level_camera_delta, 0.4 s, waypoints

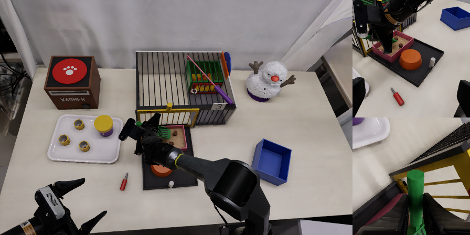R -37 763 376, -15 72 67, 43 -57 70, 15. L -159 637 100, 68 44 59, 66 -1 -75, 99. Camera 867, 9 87 48, 99 -10 0

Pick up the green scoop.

R502530494500494492485 L500500500500500500501
